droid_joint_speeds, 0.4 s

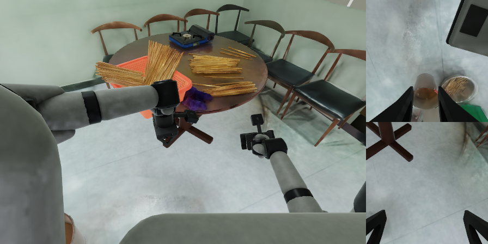R joints 6 13 0 -97 0 40 0, 585 -269 30, 73 -11 -67, 2 -98 18, 89. L joints -52 37 -66 -107 1 72 -54, 467 111 162, 0 -1 -100, -96 -27 0, 28. Torso joints 699. Base. Camera 64 61 661, 70 -1 -71, -1 -100 1

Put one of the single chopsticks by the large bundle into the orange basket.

[0.00, 0.00, 0.00, 0.00, 0.00, 0.00, 0.00, 0.01, 0.00, 0.00, 0.00, 0.00, 0.00, 0.00, 0.00, 0.70, 0.000, 0.046, -0.021, -0.007]
